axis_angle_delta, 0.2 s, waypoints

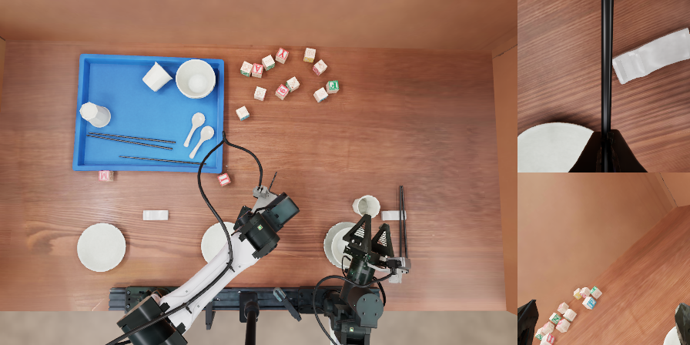R 234 -309 201, 94 -33 1, -25 -73 -63, 91. L 230 -20 90, 3 0 -100, -38 -92 -1, 4. Camera 296 -4 940, 8 -3 -100, 2 -100 3

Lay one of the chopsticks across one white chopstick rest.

right rotation: -0.21 -0.95 -0.24 0.1
left position: -1.7 -4.4 -1.7; rotation: 0.05 0.03 1.00 11.5; gripper: 0.0
